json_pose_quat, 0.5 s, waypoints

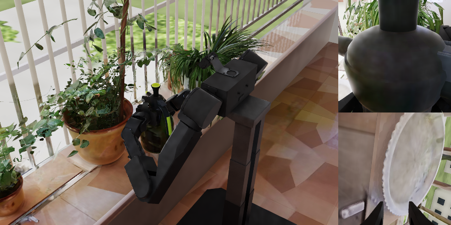R 485 -140 72, 72 21 -67, 65 15 74, 25. L 321 66 290, 13 -99 -6, -99 -13 2, 64. Camera -594 1212 1268, 49 -67 -56, -81 -59 0
{"right": {"position": [0.485, -0.140, 0.072], "rotation": [0.239, 0.562, 0.720, 0.330], "gripper": 0.025}, "left": {"position": [0.321, 0.066, 0.290], "rotation": [0.457, 0.551, -0.476, 0.511], "gripper": 0.064}}

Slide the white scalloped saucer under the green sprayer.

{"right": {"position": [0.489, -0.145, 0.068], "rotation": [0.244, 0.560, 0.724, 0.321], "gripper": 0.026}, "left": {"rotation": [0.461, 0.549, -0.473, 0.512], "gripper": 0.023}}
